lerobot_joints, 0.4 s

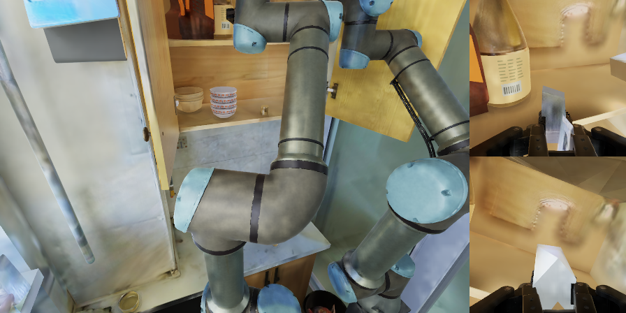R joints 85 -101 64 -139 -87 160, 518 -113 1098, 100 -5 -7, -2 -93 35, 35. L joints 57 -97 51 -114 -78 -184, 528 95 1070, 88 -33 -34, -35 -94 0, 23. Camera -269 436 1055, 82 -31 -49, -35 -94 0
{"right_j1.pos": 84.6, "right_j2.pos": -101.3, "right_j3.pos": 64.3, "right_j4.pos": -139.1, "right_j5.pos": -87.5, "right_j6.pos": 159.7, "right_grip.pos": 39, "left_j1.pos": 56.7, "left_j2.pos": -96.9, "left_j3.pos": 51.3, "left_j4.pos": -114.2, "left_j5.pos": -77.8, "left_j6.pos": -183.9, "left_grip.pos": 26}

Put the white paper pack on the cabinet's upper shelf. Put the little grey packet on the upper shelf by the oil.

{"right_j1.pos": 85.0, "right_j2.pos": -97.9, "right_j3.pos": 60.7, "right_j4.pos": -138.0, "right_j5.pos": -89.7, "right_j6.pos": 163.0, "right_grip.pos": 0, "left_j1.pos": 57.0, "left_j2.pos": -92.8, "left_j3.pos": 44.2, "left_j4.pos": -111.3, "left_j5.pos": -78.1, "left_j6.pos": -183.7, "left_grip.pos": 0}
